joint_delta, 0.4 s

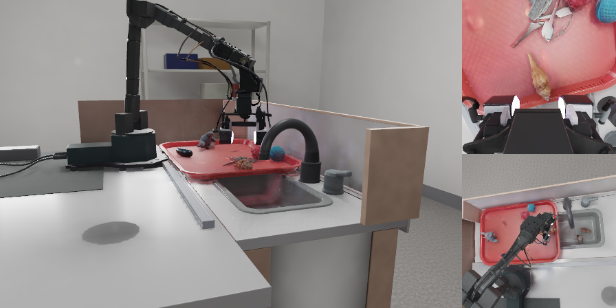R joints -36 6 22 -1 64 -112, 234 -174 84, 0 1 -100, 97 -23 0, 47. Camera -30 -948 221, 28 94 -20, 96 -29 1

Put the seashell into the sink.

R510506516497477429502
